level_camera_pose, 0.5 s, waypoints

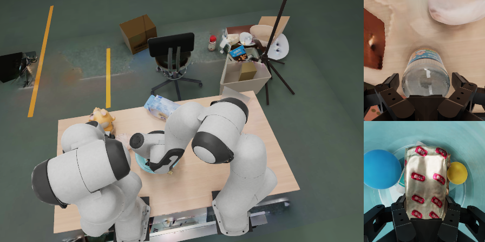R -155 1147 380, 13 98 12, -34 15 -93, 55. L -388 1114 328, 2 98 -21, 100 0 8, 85. Camera 1179, -1 89 47, 100 1 0
R461787345513598512466515407055 L403779332502598479600500508085

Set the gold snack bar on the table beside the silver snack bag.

R461777345512599510466513407015 L405769334502598480600499505085
